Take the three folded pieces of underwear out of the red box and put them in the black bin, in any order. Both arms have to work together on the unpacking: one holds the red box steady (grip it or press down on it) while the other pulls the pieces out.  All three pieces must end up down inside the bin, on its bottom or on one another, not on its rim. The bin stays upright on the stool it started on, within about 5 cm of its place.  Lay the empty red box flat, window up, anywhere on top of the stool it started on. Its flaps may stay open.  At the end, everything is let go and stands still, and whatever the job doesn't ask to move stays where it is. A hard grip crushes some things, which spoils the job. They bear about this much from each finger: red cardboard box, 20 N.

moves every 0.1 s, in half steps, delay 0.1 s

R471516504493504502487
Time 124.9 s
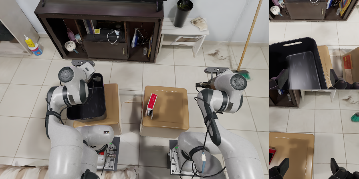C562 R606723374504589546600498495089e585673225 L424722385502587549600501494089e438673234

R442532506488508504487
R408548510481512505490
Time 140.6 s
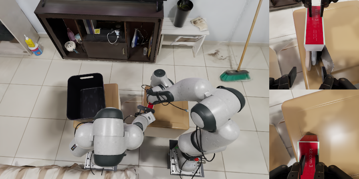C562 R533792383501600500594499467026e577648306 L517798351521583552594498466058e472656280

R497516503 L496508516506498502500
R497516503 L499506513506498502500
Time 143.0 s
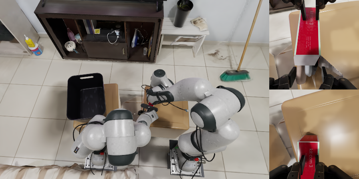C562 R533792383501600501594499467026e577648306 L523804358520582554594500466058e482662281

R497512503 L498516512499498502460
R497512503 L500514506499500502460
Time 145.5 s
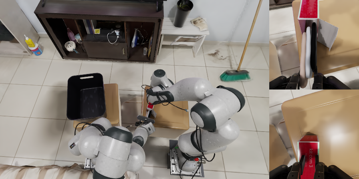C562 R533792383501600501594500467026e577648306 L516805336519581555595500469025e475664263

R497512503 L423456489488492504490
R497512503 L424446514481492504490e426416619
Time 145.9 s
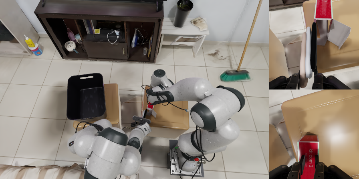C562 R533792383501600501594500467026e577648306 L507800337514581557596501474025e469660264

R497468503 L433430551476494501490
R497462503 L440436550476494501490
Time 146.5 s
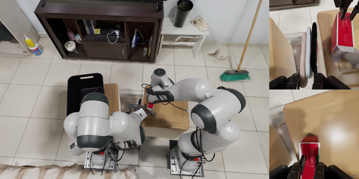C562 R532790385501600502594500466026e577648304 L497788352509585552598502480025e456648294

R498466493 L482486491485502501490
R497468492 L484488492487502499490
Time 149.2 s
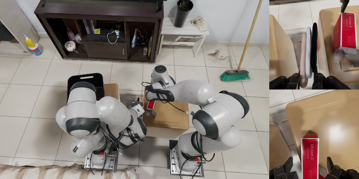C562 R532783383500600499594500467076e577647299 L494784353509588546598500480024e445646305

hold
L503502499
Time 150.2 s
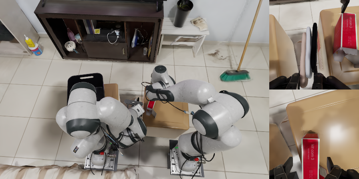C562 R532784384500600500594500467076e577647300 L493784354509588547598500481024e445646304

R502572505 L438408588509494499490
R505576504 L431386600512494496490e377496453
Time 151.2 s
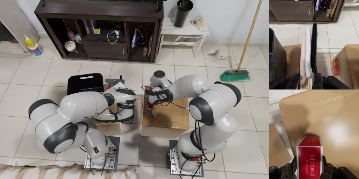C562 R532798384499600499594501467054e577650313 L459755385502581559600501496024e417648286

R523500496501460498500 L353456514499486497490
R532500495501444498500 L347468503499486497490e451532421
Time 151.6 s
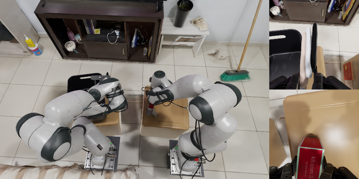C562 R534799385500600499599500487055e577650313 L436752387495581558600502506024e411651277

R545496494500428500500 L353492486500486496490e466530438
R545494496502428501500 L373508485498488495490e485520456
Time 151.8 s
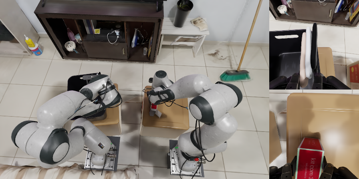C562 R536799385500600499600500500055e578650313 L426752386493582557600502510024e410652274

R542494497502428501500 L390524490498488495490
R539494498502428501500 L419548494496494494490
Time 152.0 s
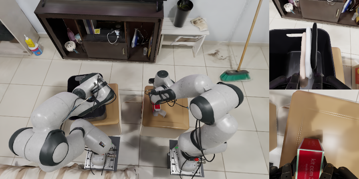C562 R539799386500600499598500517055e578650313 L416753385490582556599502514024e409653270

R539494500502428501500 L439570498491498495490
R537494504500428500500 L462596498488502498490
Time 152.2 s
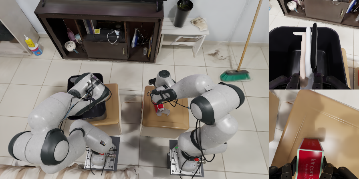C562 R541799386500600500594500534055e579650312 L409756385491582556598499517024e409653270

R538494508500428500500 L475616499485504501490e551460595
R536494512500428500500 L485634494482504502490
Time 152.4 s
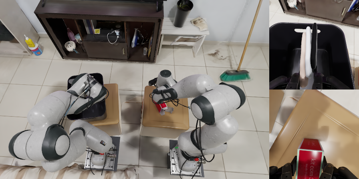C562 R544799387500600500584500554055e579650312 L407763385492584555598498517024e412651274

R535494516500428500500 L488646491480504503490
R519492505510448491500 L488648491480502503490
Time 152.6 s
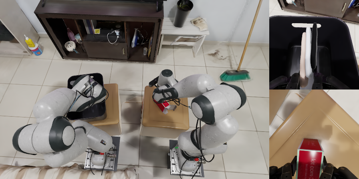C562 R546799388500600500574500568055e580650312 L406772385494585552599498516024e418648282

R504490495521468480500 L491650490478500502490
R489490479532482472500 L494636489480500501490
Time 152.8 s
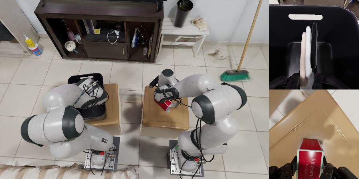C562 R548799389503600502568497573055e580650312 L406779385493586550599498515024e423646289

R478488464541492466500 L497620492483498500490
R475490454546498464500 L492590503491500501490
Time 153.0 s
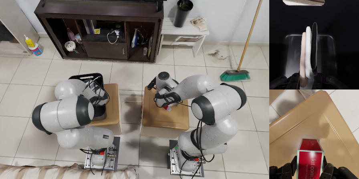C562 R546798389510599510563485576055e579649311 L407790383494589546599498516024e430646300

R476494452550500464500 L486566514
R477496453552502460500 L485538516
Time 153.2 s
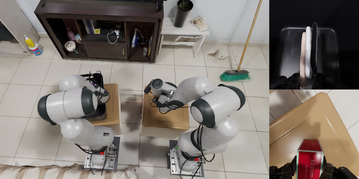C562 R544799386519596522560471575055e578649309 L407797382495590543599498516024e431646309

R479494460555502457500 L489518513
R475498465555502457500 L491504512500502504540
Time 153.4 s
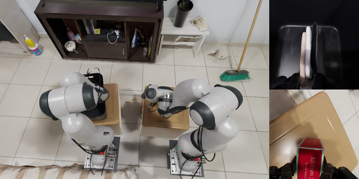C562 R542799382529590534556456570055e575649308 L406800383495590543599498517024e431647314

R472504468554502459500 L495500507500502504540
R471514474552502460500 L496500505500502504540
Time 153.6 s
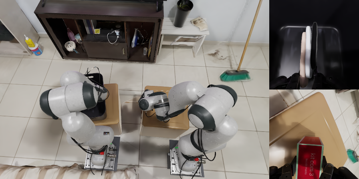C562 R541798378541577549548436560055e571650309 L406801383494590543599498517032e431648315

R469522480549502461500 L496500505500502504532
R472530485543502465500 L494498504499502502524
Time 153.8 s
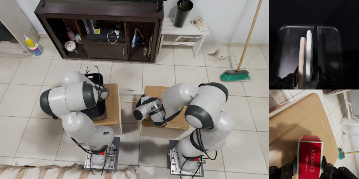C562 R540798376546568557543427553055e567652312 L406801384494590543599499516045e430648315

R473536485538502468500 L495500502499500502515
R480534490530504473500 L499470491499500502506
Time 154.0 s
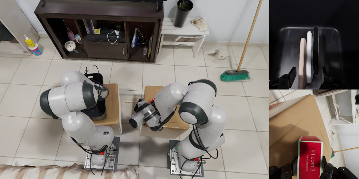C562 R538799374551557565536418544055e561656318 L406800384493590544599499516062e430648315

R487530495521504478500 L501440481
R494520500514504486500 L505408476
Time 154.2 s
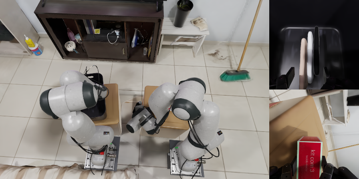C562 R536802373554549568531413537055e554662323 L405800384493590543599500516065e430648315

R500510506508502490500 L512382475
R503500508505502493523 L525362473512498496500
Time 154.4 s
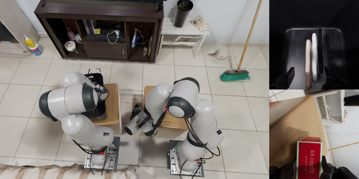C562 R535804372556545569529411535055e551665326 L402795383490591540599504516065e430647310

R506494507505502493523 L534354472518500492500e358526278
R507492505503502493519 L536346478526502489500e351548275
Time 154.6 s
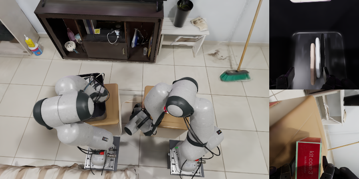C562 R535804373556545570529411534063e550666327 L401785382487591540598507516065e427646300

R506492502502500494510 L537344482528502487500
R494496489 L534342485530504488500
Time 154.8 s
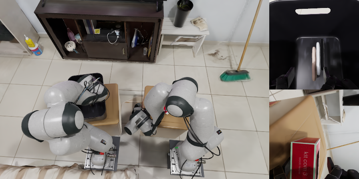C562 R535804373557543570528410533078e550667327 L402771382486588545598506518065e417648284

R483498476 L529344486530506490500
R475498465 L528390489523506490500e462554376
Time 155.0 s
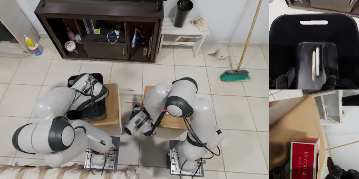C562 R535804373557543570528410533078e549667327 L403762381486586549598505518065e412651275

R472498457 L524432494516506491500
R473478453 L512468496510504495500
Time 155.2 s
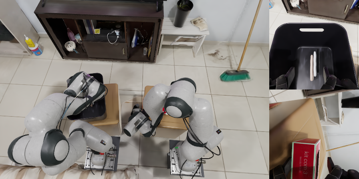C562 R532804372556542571527409533078e548667327 L405754381489583554598502517065e409655267

R474460451499506497500 L508490495
R476432452498506499500 L510498495e520498493
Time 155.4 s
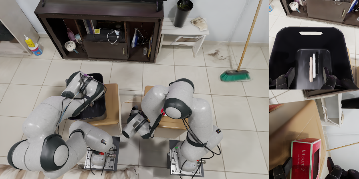C562 R530803369556542571527409533078e547667326 L405751381490582556599501516065e409656263

R476408456 L510500495e522496493
R479388460 L504500500
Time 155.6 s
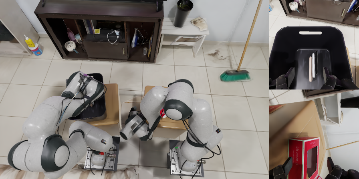C562 R527800365557542571528409532078e547666324 L406751380490582556599501516065e410656263

R480376462 L499498504
R492404471 L500500504
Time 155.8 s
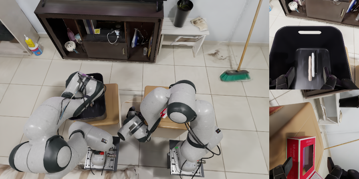C562 R524791362557543570529410532078e549662318 L406751380491582556599500516065e412656262

R504436478 L503500503
R517466485
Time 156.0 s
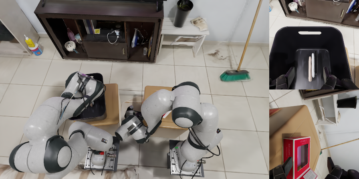C562 R522786361557543571529410531078e551659315 L406751380491582557599500516065e412656262

R522486487496502494500
R520492488496502494500
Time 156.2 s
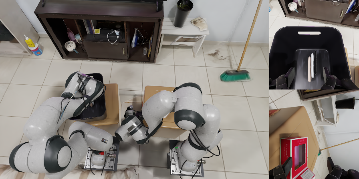C562 R522784361556542571529409531078e552658313 L406751380491582557599500516065e412656262

R517492489495502496500
R514490492
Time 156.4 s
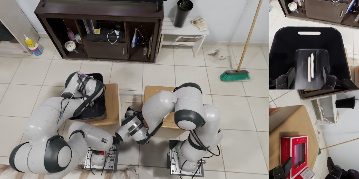C562 R523785361557542571528409531078e552657312 L406751380491582557599500516065e412656262

R508490495
R503492497
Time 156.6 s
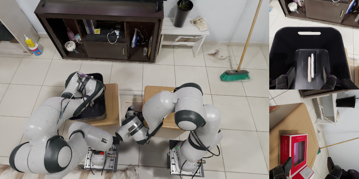C562 R524784360558542570527409532078e553657312 L406751380491582557599500516065e412656262

hold
hold
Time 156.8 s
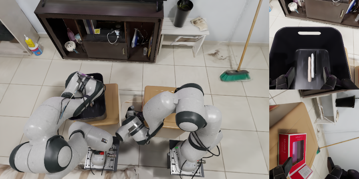C562 R524783360558542570527409532078e553656311 L406751380491582557599500516065e412656262

R499504502
R499508502
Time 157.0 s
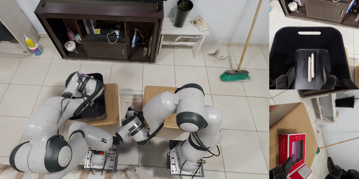C562 R524783360558542570527409532078e554656310 L406751380491582557599500516065e412655262

R497508501
R497506501
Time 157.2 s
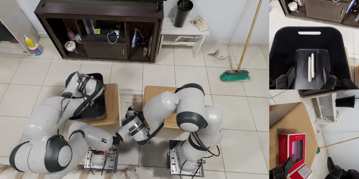C562 R525783360558542570527409532078e554656311 L406751380491582557599500516065e412655262

R498504499
R498504499
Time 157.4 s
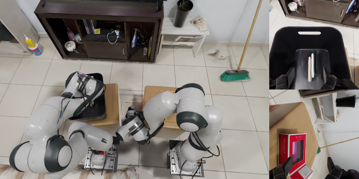C562 R525783360558542570527409532078e554656311 L406751380491582557599500516065e412655262

hold
hold
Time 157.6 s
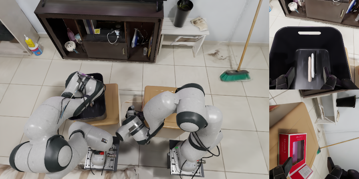C562 R524783360558543570527410533078e554656311 L406751380491582557599500516065e412655262

hold
hold
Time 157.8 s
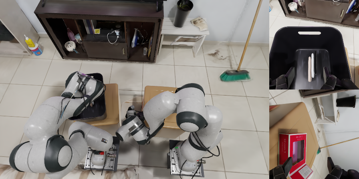C562 R524783360558543570527410533078e554656311 L406751380491582557599500516065e412655262

hold
hold
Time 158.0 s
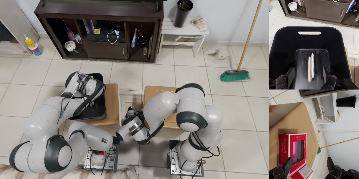C562 R524783360558543570527410533078e554656311 L406751380491582557599500516065e412655262

hold
hold
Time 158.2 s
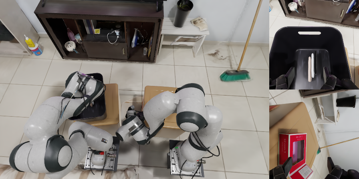C562 R524783360558543570527410533078e554656311 L406751380491582557599500516065e412655262

hold
hold
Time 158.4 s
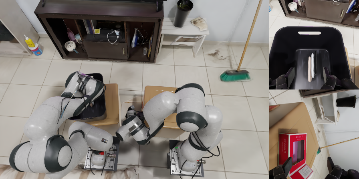C562 R525783360558543570527410533078e554656311 L406751380491582557599500516065e412655262

hold
hold
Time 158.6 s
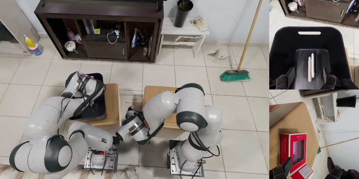C562 R525784360558543570527410533078e554656311 L406751380491582557599500516065e412655262

done
